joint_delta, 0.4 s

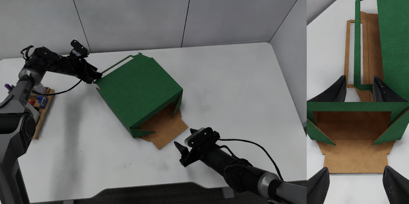R joints 37 78 -16 5 -21 -6, 249 -128 105, 67 47 -58, 58 -82 0, 61. L joints 2 133 -108 -44 58 73, 526 173 93, 27 -59 -76, -82 -56 15, 29. Camera 12 -15 845, 45 -2 -89, -5 -100 0

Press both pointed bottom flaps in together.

R500500500500500500499 L505457482516525474499
